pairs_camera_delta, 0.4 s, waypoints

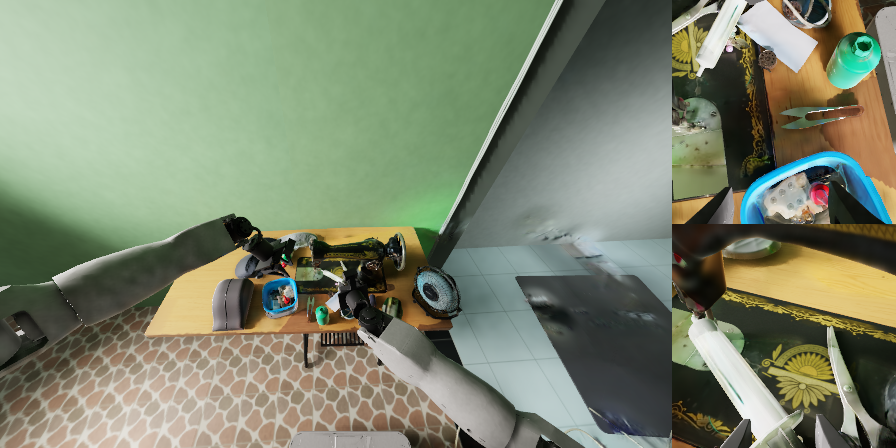R 29 213 782, -33 -31 89, 93 -25 26, 29. L -159 150 712, 56 64 53, -13 70 -70, 44. Base. Camera 788, 0 -71 -70

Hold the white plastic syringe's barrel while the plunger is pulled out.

R: position x=-19 y=+12 z=-30 rotation rx=-0.8 ry=-8.5 rz=-8.6 grip=-4 | L: position x=+22 y=+14 z=+1 rotation rx=+0.0 ry=-0.2 rz=-0.2 grip=+1
